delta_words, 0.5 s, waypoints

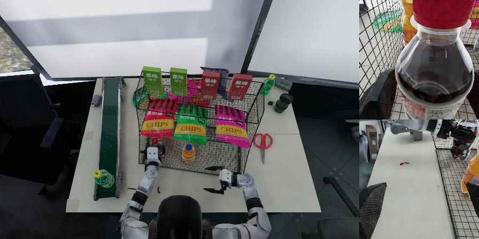R 97 991 237, -97 21 13, 14 1 99, 83. L -135 1015 413, 5 26 96, 100 -1 -5, 61. Camera 1108, -2 88 48, 100 2 0

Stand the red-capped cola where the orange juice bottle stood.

R right 0 tipaway 0 open 1 L right 4 down 3 near 2 tipnear 1 cw 1 tipleft 1 close 41
